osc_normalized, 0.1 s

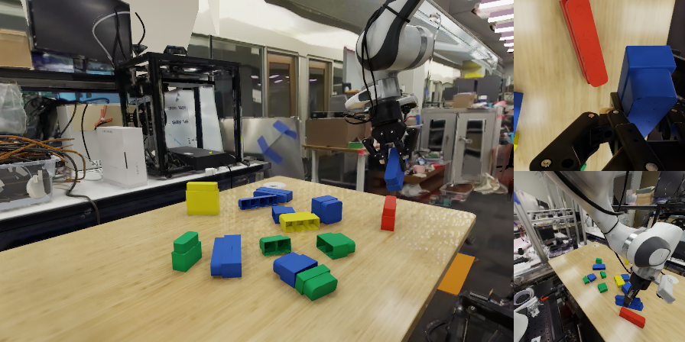R 480 -208 163, -30 1 -95, -93 -21 29, 31. Camera 106 499 316, 79 -58 -21, -59 -81 -1

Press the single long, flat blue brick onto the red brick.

[0.004, -0.024, -0.025, 0.106, -0.007, 0.030, 1.00]
